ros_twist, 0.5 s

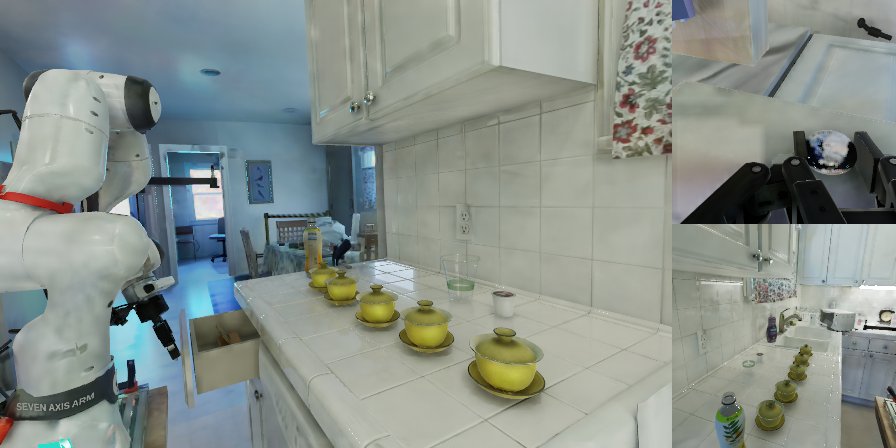R 146 354 -130, 33 -33 -88, 3 94 -34, 35. Camera 149 -623 280, 47 88 -9, 88 -47 -5

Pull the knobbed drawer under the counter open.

twist: {linear: {x: 0.000, y: 0.001, z: 0.000}, angular: {x: -0.01, y: 0.00, z: 0.01}}
gripper: {position: 0.000}
